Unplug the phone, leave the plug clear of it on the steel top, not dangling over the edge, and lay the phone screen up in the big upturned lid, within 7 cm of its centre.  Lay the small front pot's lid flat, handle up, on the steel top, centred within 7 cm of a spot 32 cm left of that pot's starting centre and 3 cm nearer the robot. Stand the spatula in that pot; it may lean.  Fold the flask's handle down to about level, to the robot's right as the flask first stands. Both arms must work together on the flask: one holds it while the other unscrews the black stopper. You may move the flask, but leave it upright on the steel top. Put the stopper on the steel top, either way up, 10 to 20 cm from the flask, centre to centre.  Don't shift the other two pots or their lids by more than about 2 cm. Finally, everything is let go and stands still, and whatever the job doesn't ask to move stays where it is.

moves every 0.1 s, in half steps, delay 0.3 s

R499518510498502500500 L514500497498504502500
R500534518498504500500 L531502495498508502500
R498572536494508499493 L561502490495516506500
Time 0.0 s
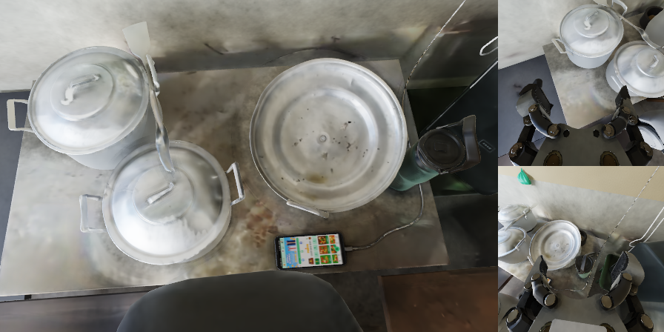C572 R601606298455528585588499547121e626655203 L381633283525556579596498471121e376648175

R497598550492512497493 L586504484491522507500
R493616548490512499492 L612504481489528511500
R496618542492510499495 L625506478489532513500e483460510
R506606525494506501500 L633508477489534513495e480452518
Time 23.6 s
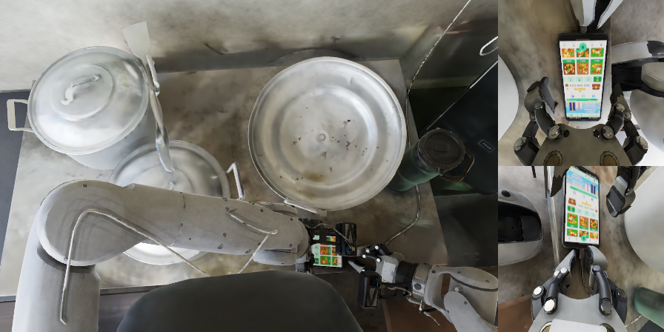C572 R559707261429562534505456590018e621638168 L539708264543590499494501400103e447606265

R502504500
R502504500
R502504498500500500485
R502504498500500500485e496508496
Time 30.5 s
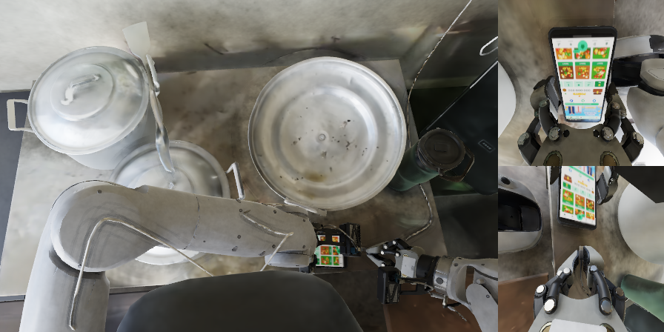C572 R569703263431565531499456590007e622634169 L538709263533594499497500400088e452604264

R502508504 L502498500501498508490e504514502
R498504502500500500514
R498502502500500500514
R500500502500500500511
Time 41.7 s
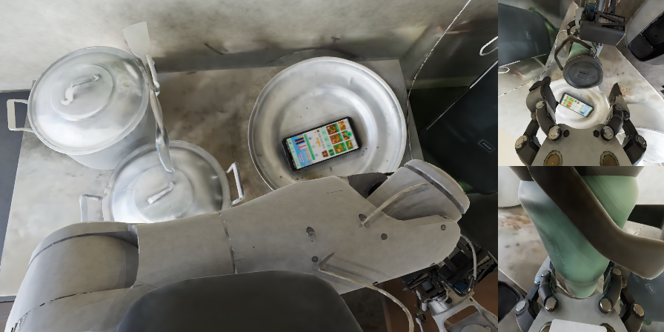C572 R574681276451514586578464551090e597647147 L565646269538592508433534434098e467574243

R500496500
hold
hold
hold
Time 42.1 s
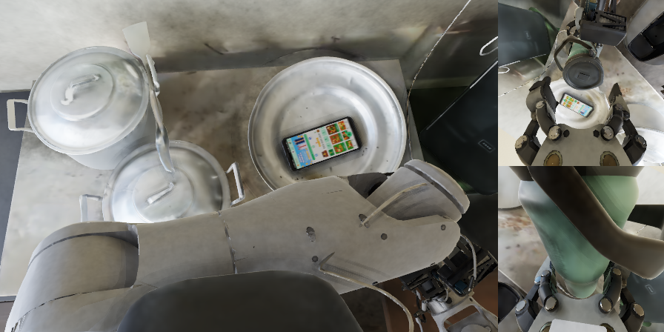C572 R574680276450513586578464551090e597647147 L565646269538592508433534434098e467574243

L502510502
L506518503
L508528503498502502500
L512534503
L510528503e519504492
Re492512499 L506518503e515496487
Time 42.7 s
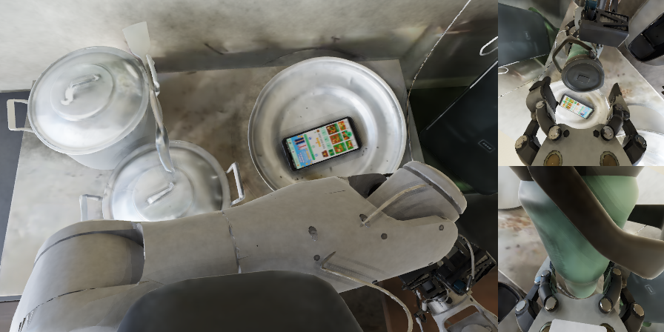C572 R574680276450513586578464551090e597647147 L565648269538592508433534434098e467575243

Re492512499 L499506506504498500460
L500500504502498500460
L498498500502500502460
L498498502502500500460
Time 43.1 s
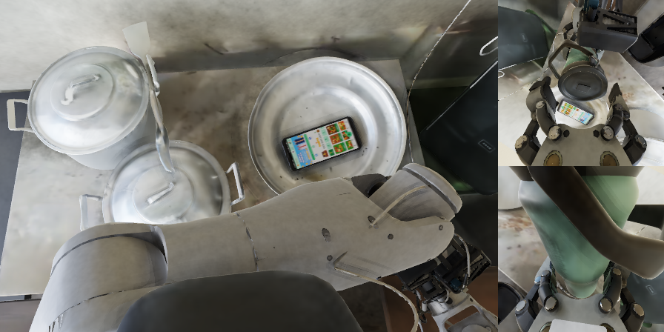C572 R574680276450513586578464551090e596648147 L567653269538592507433533434092e471577243

L498498502500502500460
L498498502500502500460
Re500504502 Le495506510
L500500500492478499490
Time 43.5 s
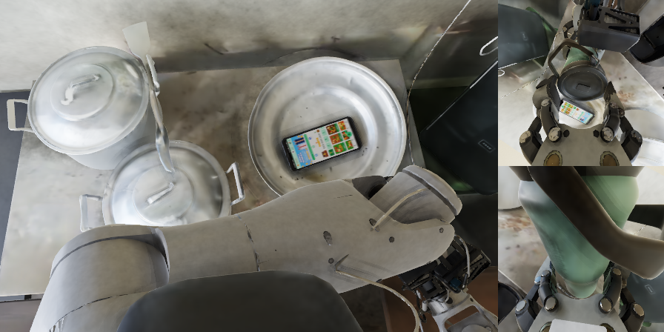C572 R574680276450512586578464550090e596648146 L567654270538592508433533434081e471577242

L500500500482456496490
Re500504500 L500498502488470497490e500502502
L500498500484458496490
L500498500472430495490
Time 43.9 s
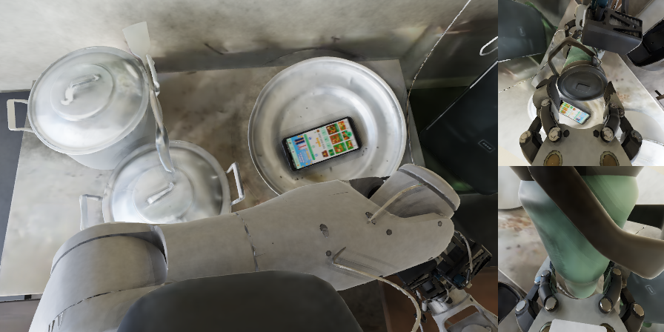C572 R574680276450513586578464551090e596648146 L567653270538592507441530425081e471577243

L500500500466416495490
L500500500465414493490
L500500500465414493490
L500498498465416493490
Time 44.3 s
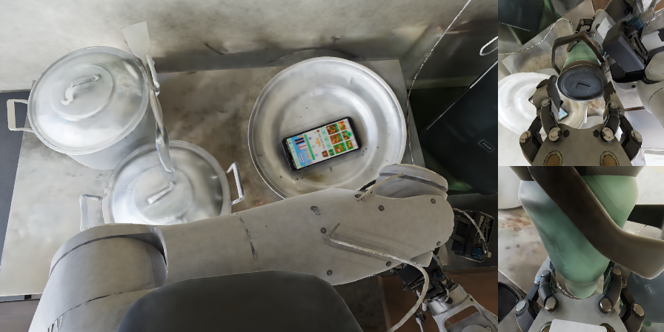C572 R574680276450513586578464551090e596648146 L567653270537592508471520406080e471577243

L500498498473430493490e498496498
L500500498476444496490e500496496
L498500500484462498490
L500500500490476497490
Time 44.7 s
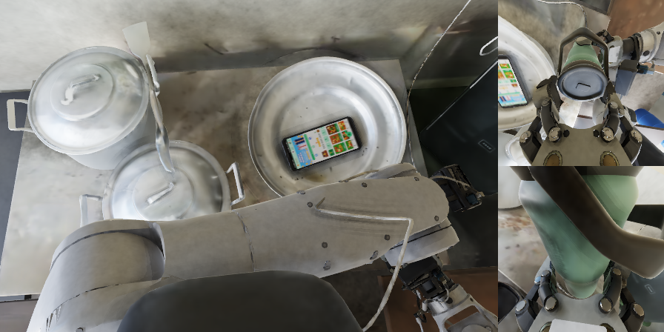C572 R574680276451513586578464551090e596648146 L568653270537593509542492409080e470578244

L500498500494488497490
L498494498
L496492498
Re494510499 L496490500e501488488
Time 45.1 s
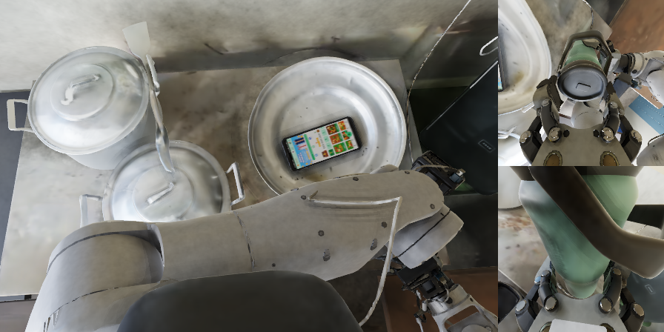C572 R574680276450513586578464551090e595649146 L567653270537593509563482425080e470577243

Re494510499 L498494500e503490488
hold
hold
hold
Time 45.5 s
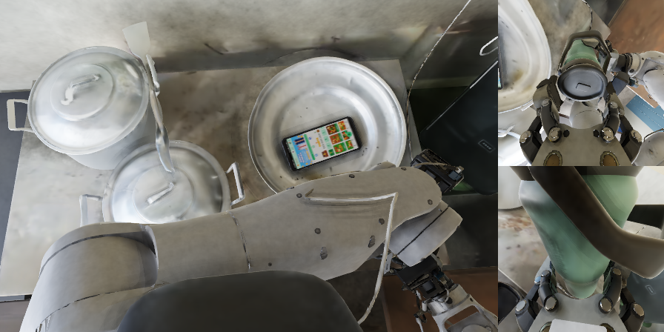C572 R574680276450513586578464551090e595649146 L567651270537592508564480426080e469576243

hold
R500504502 L498498500
R500504504 L496496502
R499508506 L492494503502502500490
R499510510500500502490 L488492503502504500490
R508510517499504510490 L478492498506518503490
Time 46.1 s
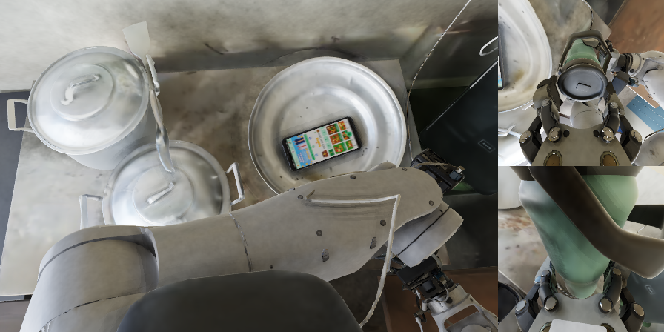C572 R574680276450513586578464551090e595650147 L567651270537593508564481425080e469575242

R516506524498508518490 L473494493510532503490
R525504529498512524490 L467498487514544503490
R531502533497514530490 L464500482518552504490
R535502536497514532490 L462504480518552506490
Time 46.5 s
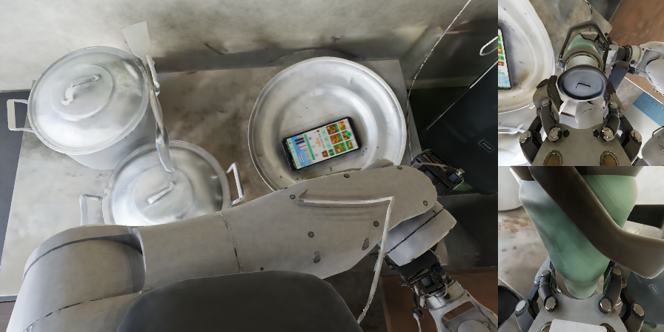C572 R575681278451512586580467550090e596652148 L564650270537593508559483421080e467574242

R535502536497514532490 L466508479516550506490
R527506537498512524490 L476530478511542507490
R517510536498508518490 L486550475507534511490e517504496
R507514529499504510490 L497576470501526512490e536518502
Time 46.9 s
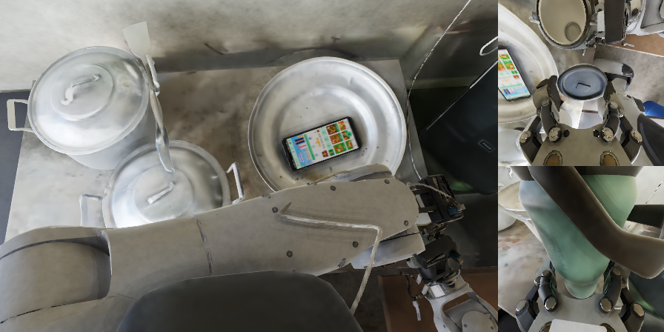C572 R581682285458504591590486542090e596657151 L557651267537593505526495404080e462570241

R502516522 L503590472501520514490
R499516514 L502600476500520516490
R497514506 L504602480499522514490
R498508502 L501604492499524512490e527582551
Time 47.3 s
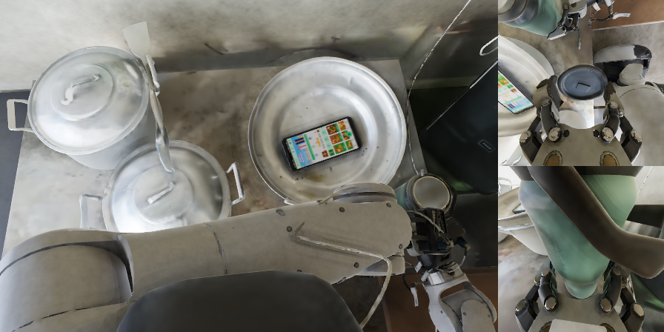C572 R585684292465501594594499535090e598663156 L555662261530595502499502400080e465572241

R500504502 L498606498501528512490e502620583
L502600498497536508490
L504596496494542503490
L504580504494532501490
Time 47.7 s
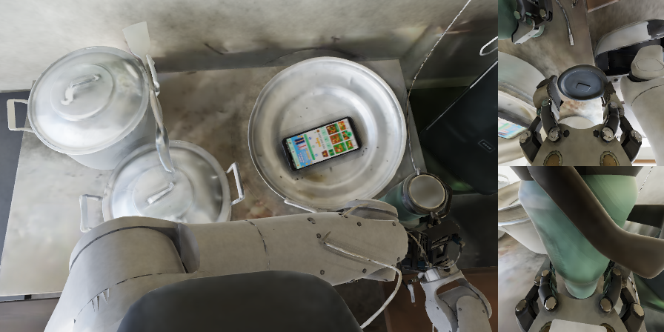C572 R585687293465501594594499535090e598665158 L554680260521598500483504402080e473582245

L504564504494524499490
L504544502496512500490
L502530502
L504518498
